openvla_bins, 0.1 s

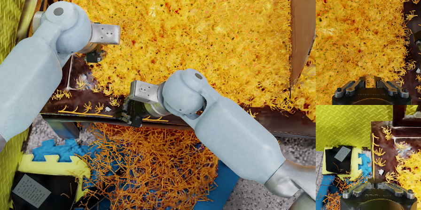R -111 28 1326, -58 19 80, 9 -95 29, 4. L -131 -140 1268, 15 3 99, -7 100 -2, 19. Camera 1286, 0 -29 -96

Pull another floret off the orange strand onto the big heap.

128 128 128 128 128 128 0 134 120 128 135 133 126 0
